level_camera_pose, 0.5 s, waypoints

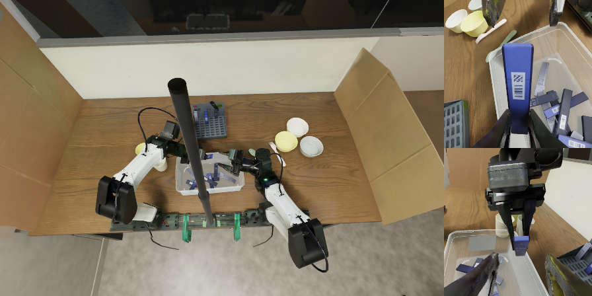R -9 781 377, -95 10 30, 27 -24 93, 44. L -83 825 408, 80 60 4, -17 29 -94, 17. Camera 1007, 0 88 48, 100 0 0
R498695344405510530527476593044 L479706352580560504483529406017

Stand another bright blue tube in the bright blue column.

R495693346404506527524469592044 L480706352581559504482530406013
